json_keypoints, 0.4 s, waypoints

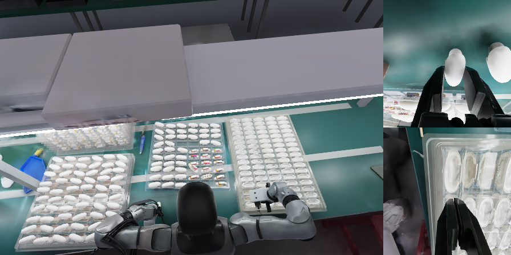R 131 -297 125, 1 16 -99, 100 -6 0, 0. L 163 197 33, 29 -9 -95, 22 98 -3, 22. Camera -89 20 1079, 57 -3 -82, -9 -100 -3
{"right": {"points": [129.7, -315.8, 243.8, 120.6, -296.0, 125.4, 140.6, -297.1, 125.3]}, "left": {"points": [128.3, 207.7, 147.1, 167.5, 217.6, 32.2, 158.2, 176.3, 33.3]}}

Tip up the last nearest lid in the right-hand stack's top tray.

{"right": {"points": [129.8, -315.8, 243.8, 120.6, -295.9, 125.4, 140.6, -297.0, 125.3]}, "left": {"points": [128.2, 206.4, 141.8, 167.5, 213.6, 27.1, 159.7, 178.4, 27.9]}}
